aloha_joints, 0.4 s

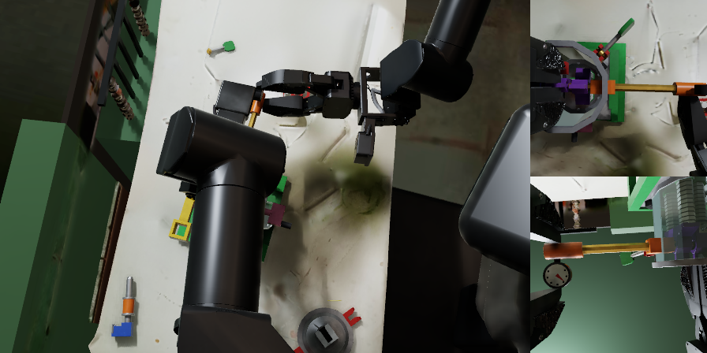R joints 117 -110 -60 -136 1 53 -60, 424 -223 188, 97 24 -2, 4 -5 100, 52. L joints -106 11 -103 -92 71 68 -29, 429 -39 196, 0 -15 -99, -100 -1 0, 5. Camera 304 198 1105, 8 -29 -96, -97 -26 0
[-1.843, 0.192, -1.796, -1.600, 1.246, 1.184, -0.513, 0.06, 2.048, -1.913, -1.052, -2.367, 0.009, 0.927, -1.048, 0.63]

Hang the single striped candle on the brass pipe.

[-1.840, 0.169, -1.789, -1.580, 1.253, 1.190, -0.513, 0.00, 2.056, -1.933, -1.061, -2.376, -0.005, 0.952, -1.056, 0.46]
